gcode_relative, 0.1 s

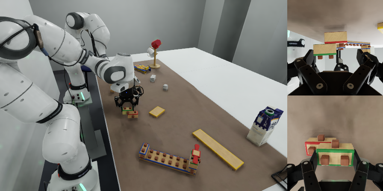R 298 -159 75, 0 0 -100, -98 19 0, 64. L 340 -88 79, -17 -87 -46, 98 -19 0, 87. Camera 146 -903 647, 28 80 -53, 95 -33 0

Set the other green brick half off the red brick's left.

T1 G91 G1 X0.0 Y0.0 Z0.0 A0.0 B0.0 C0.0 S24.4
T2 G91 G1 X-1.4 Y-8.1 Z-6.2 A-0.9 B0.4 C0.2 S87.1
